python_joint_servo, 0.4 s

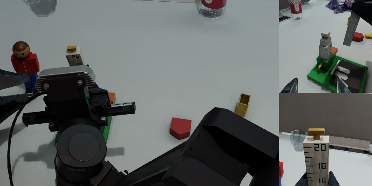R joints 62 132 70 74 52 -15, 381 99 158, 99 14 9, 14 -99 9, 22. L joints 9 108 44 32 69 33, 394 207 98, 45 -87 -21, -89 -46 0, 44. Camera -31 -29 623, 63 5 -77, 7 -100 0
right.servo_j([1.081, 2.297, 1.214, 1.289, 0.916, -0.269])
right.gripper.move(0.022)
left.servo_j([0.166, 1.890, 0.762, 0.553, 1.207, 0.583])
left.gripper.move(0.044)

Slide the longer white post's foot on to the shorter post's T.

right.servo_j([1.054, 2.356, 1.291, 1.348, 0.906, -0.244])
right.gripper.move(0.000)
left.gripper.move(0.045)
